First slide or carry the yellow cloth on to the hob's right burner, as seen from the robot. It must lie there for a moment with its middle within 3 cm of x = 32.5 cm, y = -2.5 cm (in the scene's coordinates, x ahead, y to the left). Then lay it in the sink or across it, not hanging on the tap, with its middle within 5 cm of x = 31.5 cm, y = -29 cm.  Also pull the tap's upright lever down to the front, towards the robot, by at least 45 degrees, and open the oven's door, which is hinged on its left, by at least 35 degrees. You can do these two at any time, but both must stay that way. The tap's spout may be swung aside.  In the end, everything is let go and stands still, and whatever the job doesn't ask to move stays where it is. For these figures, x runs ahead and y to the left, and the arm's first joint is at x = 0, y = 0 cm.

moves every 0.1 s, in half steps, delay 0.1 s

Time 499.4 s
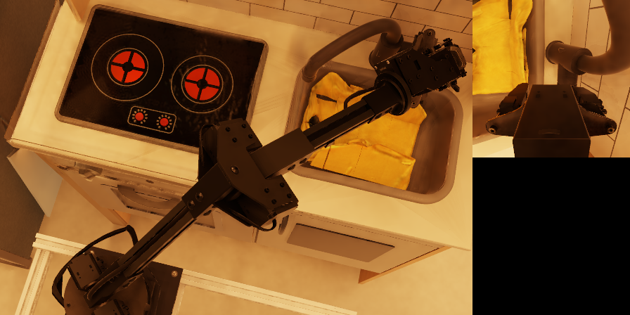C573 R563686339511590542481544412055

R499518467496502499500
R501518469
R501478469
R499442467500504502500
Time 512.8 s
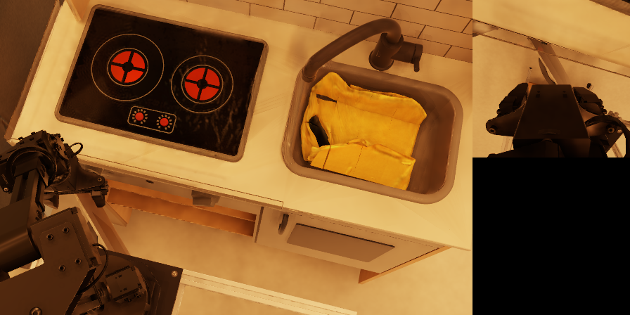C573 R449697295502599490400501494056

R583426496523508507500
R551454499516510504500
R520484504510510500500
R503496503
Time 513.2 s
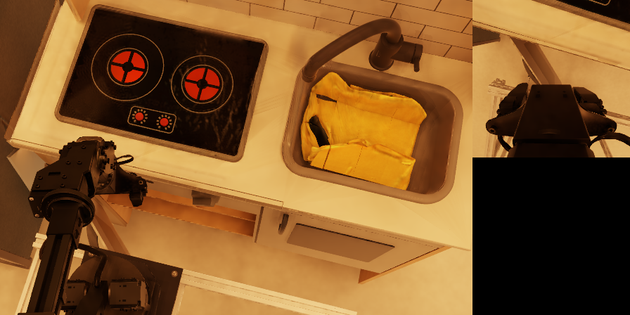C573 R461686294498600500400498497056

hold
hold
hold
hold
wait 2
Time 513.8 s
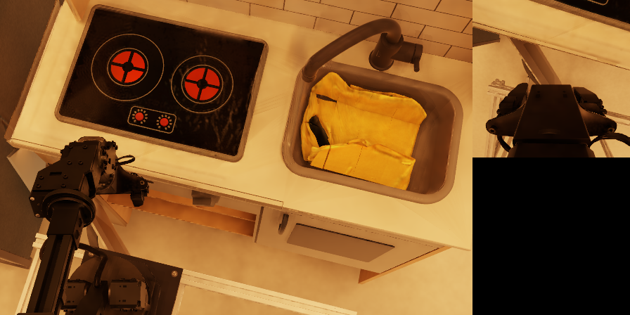C573 R462686294498600501400498497056

hold
hold
hold
hold
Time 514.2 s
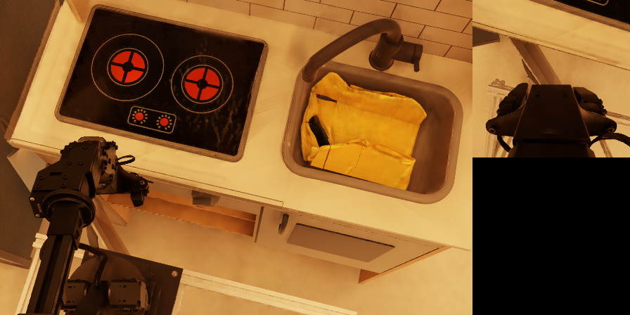C573 R462686294498600501400498497056

hold
hold
hold
hold
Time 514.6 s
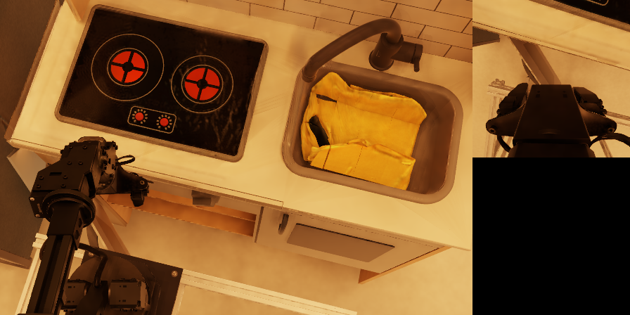C573 R462686294498600501400498497056

done
